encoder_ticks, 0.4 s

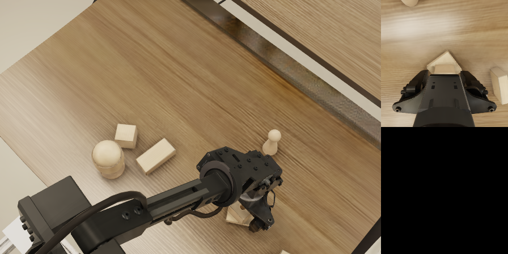R joints -10 12 25 1 53 -5, 291 -55 31, 0 0 -100, -11 -99 0, 51. Camera 85 -139 748, 32 29 -90, 67 -74 0
1935,2189,2334,2064,2647,1989,51

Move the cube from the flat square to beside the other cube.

1935,2190,2336,2064,2644,1989,33
